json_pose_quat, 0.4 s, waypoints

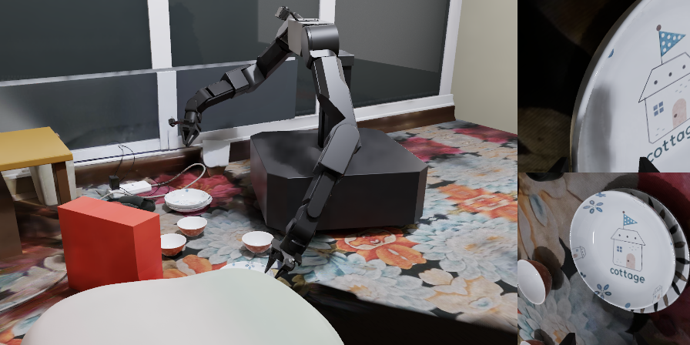R 582 -206 240, 26 53 -80, -34 -73 -59, 27. L 341 588 53, 51 -7 -86, 84 -17 51, 34. Base. Camera 576 1969 890, -13 -93 -34, -99 14 0
{"right": {"position": [0.582, -0.206, 0.240], "rotation": [0.304, -0.927, 0.208, -0.072], "gripper": 0.027}, "left": {"position": [0.341, 0.588, 0.053], "rotation": [0.195, 0.743, 0.615, 0.179], "gripper": 0.034}, "base": [0.000, 0.000, 0.000]}

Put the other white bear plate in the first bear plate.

{"right": {"position": [0.582, -0.207, 0.240], "gripper": 0.028}, "left": {"position": [0.337, 0.590, 0.036], "rotation": [0.188, 0.736, 0.629, 0.167], "gripper": 0.000}}
